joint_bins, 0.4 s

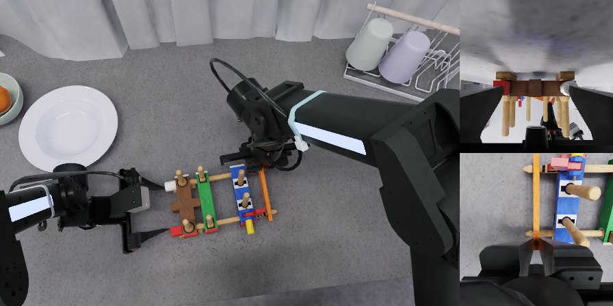R joints 18 126 81 -42 1 23, 376 -133 78, 1 0 -100, 9 100 1, 7. L joints 0 141 77 -31 60 98, 359 93 32, -10 -86 -51, 99 -11 0, 88. Camera 157 6 756, 36 -11 -92, -29 -96 1

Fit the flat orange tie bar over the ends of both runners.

123 152 160 99 119 123 0 128 128 128 128 128 128 255
